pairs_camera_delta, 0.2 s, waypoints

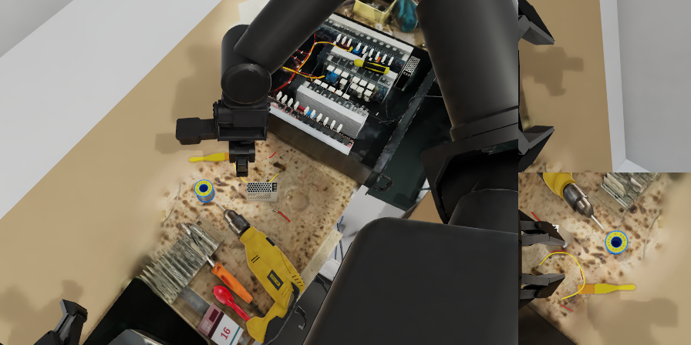R -41 -21 811, -4 43 90, -5 -90 43, 44. L -365 255 566, -61 -25 75, 66 -69 30, 107. Camera 819, 0 -43 -91

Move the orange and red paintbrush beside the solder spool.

R: position x=-43 y=-32 z=+31 rotation rx=+0.1 ry=-2.1 rz=-0.7 grip=+1
